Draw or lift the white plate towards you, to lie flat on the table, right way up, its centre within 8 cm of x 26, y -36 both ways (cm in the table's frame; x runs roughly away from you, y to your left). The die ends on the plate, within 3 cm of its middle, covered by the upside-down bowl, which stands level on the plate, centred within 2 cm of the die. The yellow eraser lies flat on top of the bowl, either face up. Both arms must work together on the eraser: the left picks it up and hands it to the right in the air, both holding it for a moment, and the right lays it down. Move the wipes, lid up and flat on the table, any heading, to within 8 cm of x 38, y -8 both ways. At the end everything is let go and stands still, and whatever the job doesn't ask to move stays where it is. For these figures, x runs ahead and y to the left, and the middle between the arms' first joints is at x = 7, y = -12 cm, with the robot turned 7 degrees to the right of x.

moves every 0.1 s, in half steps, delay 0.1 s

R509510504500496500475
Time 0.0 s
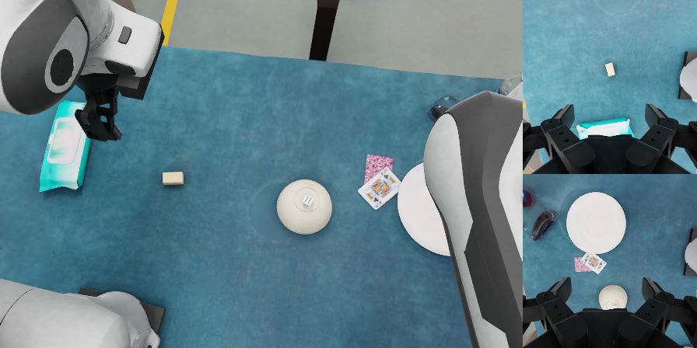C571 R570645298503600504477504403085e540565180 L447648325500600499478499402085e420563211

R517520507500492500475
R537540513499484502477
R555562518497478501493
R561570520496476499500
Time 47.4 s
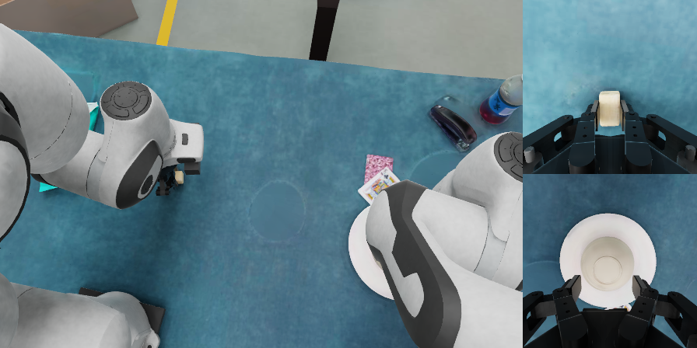C571 R568691285500600494400500498062e536559199 L451719322500600500503500400023e435560273

L501498498500500500477
hold
hold
hold
hold
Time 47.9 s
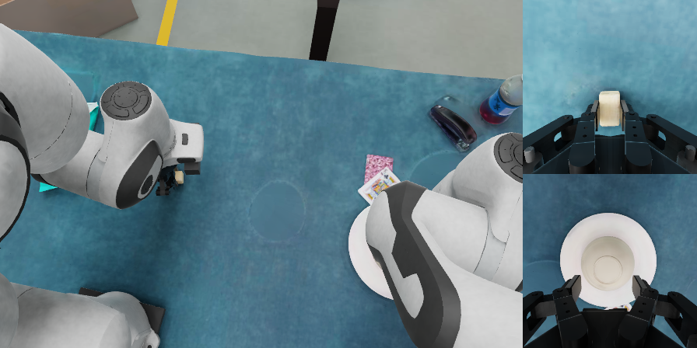C571 R568691285501600494400500498062e536559199 L451719322500600500503500400023e435560273

L501486498
L501474498
L508450496499500494490
L514428493499502487490
R495498504500502507517 L533424486496508473490
R488496507501502513517 L547426484497510462490
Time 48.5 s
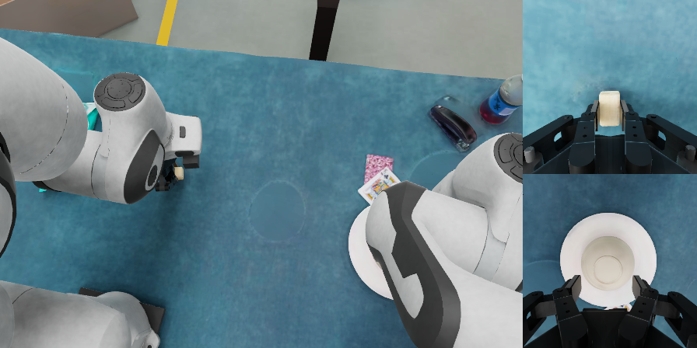C571 R568691286500600494400500498063e537559199 L452714323503600499505499400023e434558266

R476490515503504528516 L563434478498512453490
R465484520504506541500 L571442478498514450490
R453476526502508550500 L574448480496514449490
R448472530502508554500 L576448484495512446490
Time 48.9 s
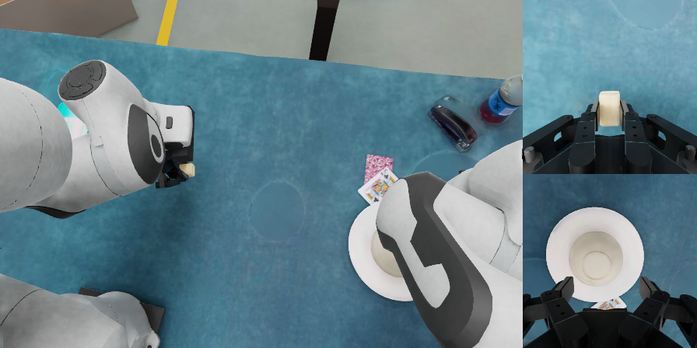C571 R565690287486599499401486500079e539559198 L460704321525597497501496400023e432555254

R448472535502508554500 L577448489496510445490
R447476536499506555500 L578446492498510446490
R448480537499506555500 L578446495498510446490
R450482539498506557500 L578446495498510446490
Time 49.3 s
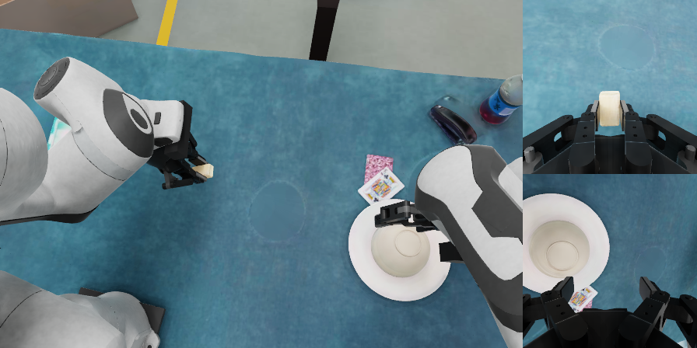C571 R556685291460591505409460503079e545558198 L471697318550586492496493400023e428555250

R453482538498506557500 L580446496499510444490
R454482539498504557500 L577446497499508444490
R454482539499504555500 L577448497501508445490
R456484540499504555500 L576452498500508447490
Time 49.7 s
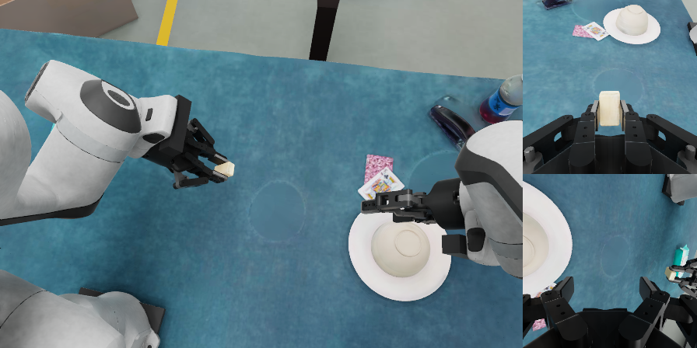C571 R547681295436576511424435504079e550557204 L481689316571569487489492401023e426555250

R456484540499504555500 L575456500500508447490
R457484539499504555500 L575462503499508448490
R457486539499504555500 L573466506499506448490
R457486539501504556500 L575468507499506448490
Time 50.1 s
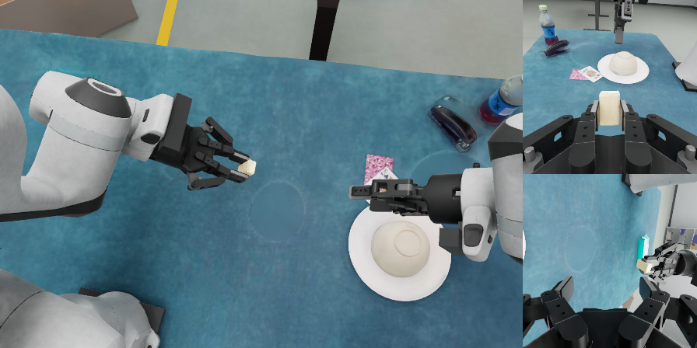C571 R539676300418554517446416504079e554556214 L492680313587547483484494402023e426555253

R457486539501504556500 L574470509499506448490
R457488539501502556500 L574470509499506448490
R459490540501502556500 L568476510498506450490
R459490540501502556500 L563480514499506451490
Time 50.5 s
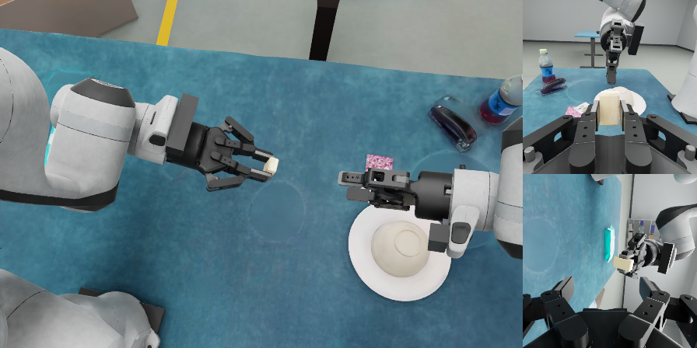C571 R531672304407528522471404502079e558557226 L502672311595522478479495402023e430557262

R457496536501502549500 L549492516501504462490
R453500534499500540500 L538502519503500471490
R449506529498498528500 L527508518502498482490
R448506523498494518500 L520508516505498489490
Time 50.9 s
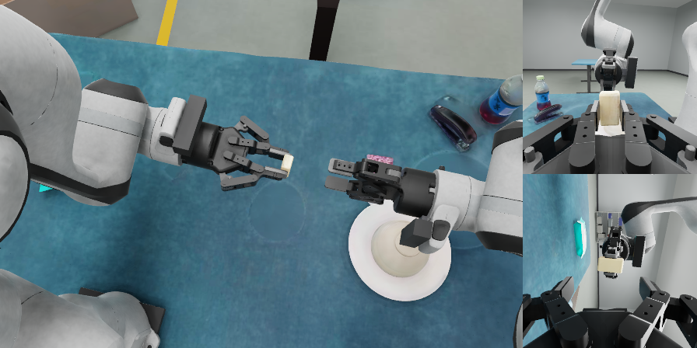C571 R524669309404506527494400500079e560560240 L508669311597504475475497403023e435560273

R452506518498494511500 L516508516504498493490
R460502516497494508500 L514506515506498494490
R467502514497494505500 L515506513505498496490
R474504509497494505500 L514506512505498496490
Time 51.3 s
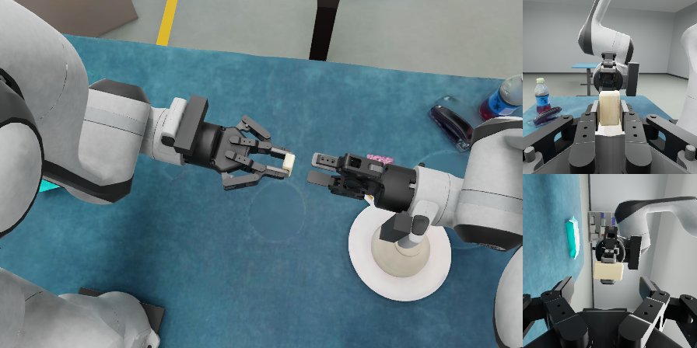C571 R517669311404502526498400499079e559561244 L508669311597502475475497403023e436561275

R477506509495494504500 L514508512505496496490
R477508509496496502500 L514508512505496496490
R476508510496496502500 L514508512505496496490
R477510509496496502500 L514508512505498496490
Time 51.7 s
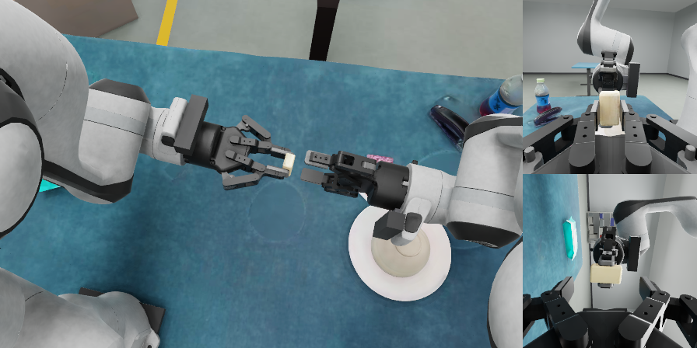C571 R515669312403501526499400499079e558561244 L508669311597502475475497403023e436561275

R481510507494496501500 L514508512505498496490
R487512505494496501500 L513508509
R491512503494496501500 L512508508
R492512504494496501500 L512508508
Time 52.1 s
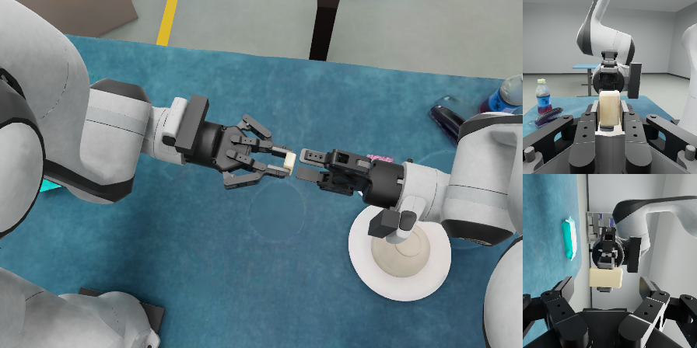C571 R513669312403501526499400499079e557561245 L509669311597502475475498403023e436561275

R492512504494496501500 L510508509
R492510504494496501500 L510508509
R492510504494496501500 L509508508
R492510504494496501500 L509508508
R492510504494496501500 L510508507
R492510504494496501500 L510508507
R495510504496496502500 L510508507
R497510505 L510508507
R501508506 L510508507
R503504507 L510508507
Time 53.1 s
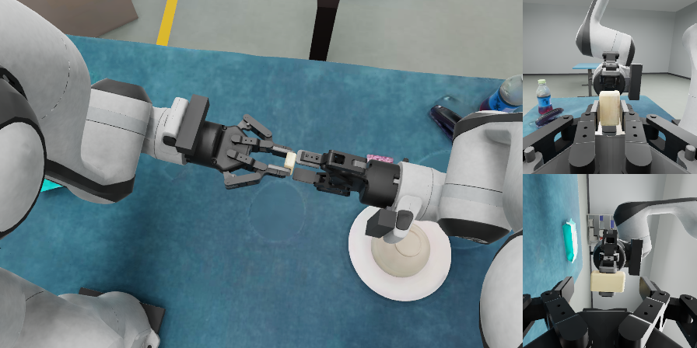C571 R512670312403501524499400499079e557562245 L509669312597501476476499403023e437561275

R504502505 L506506506
R504500505 L504502505
R504500505
R504500505
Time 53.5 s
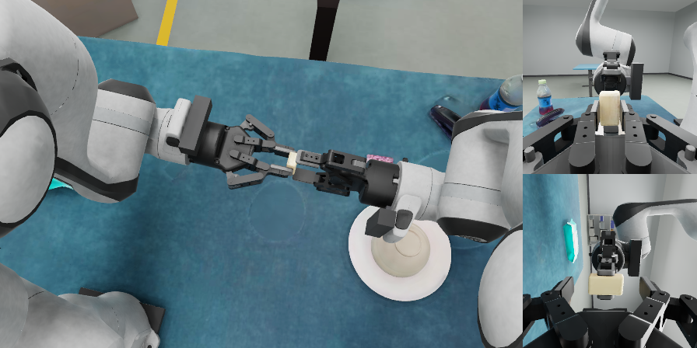C571 R512670312403501524499400500079e557562246 L510670312597501476476500403023e438562277

R504500505
R502500504
R503500502
R503500502
R503498502
R503498502
R503498502
R503498502498500503460
R503498502498500503460
R503498502498500503460
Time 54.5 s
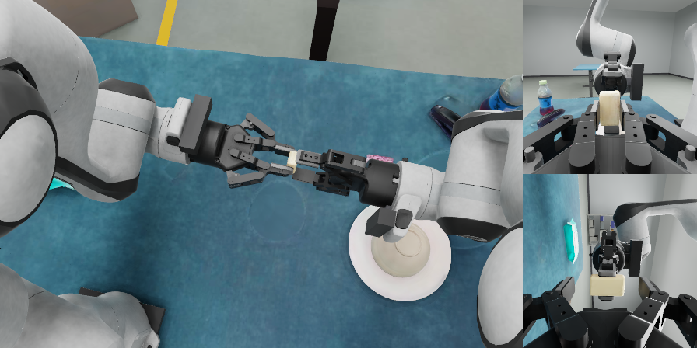C571 R512670312403501524499400500069e557562246 L510670313597501476476500403023e438562277

R503498502498500503460
R503496502498500503460
R503498502498500503460
R503498502498500503460
